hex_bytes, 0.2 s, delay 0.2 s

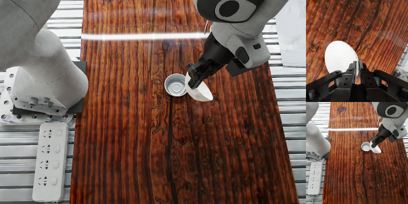R 98 641 314, -35 91 -22, -77 -42 -48, 5. Camera 800, -1 93 37, 100 1 0

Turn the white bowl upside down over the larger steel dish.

77B7E58306707828B6FFF
